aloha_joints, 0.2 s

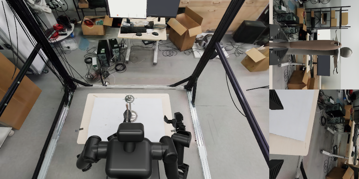R joints 28 -10 -35 -156 -4 69 42, 373 -353 232, 79 18 -59, 24 -97 2, 108. L joints 10 31 -51 -133 9 12 58, 386 41 260, 100 -1 -8, -1 -100 0, 15. Camera -166 -41 1451, 56 1 -83, 1 -100 -1
[0.169, 0.536, -0.891, -2.316, 0.157, 0.214, 1.011, 0.14, 0.484, -0.180, -0.614, -2.719, -0.076, 1.197, 0.738, 1.00]

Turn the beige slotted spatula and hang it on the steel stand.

[0.169, 0.539, -0.891, -2.310, 0.158, 0.205, 1.003, 0.34, 0.484, -0.180, -0.614, -2.719, -0.076, 1.197, 0.738, 1.00]
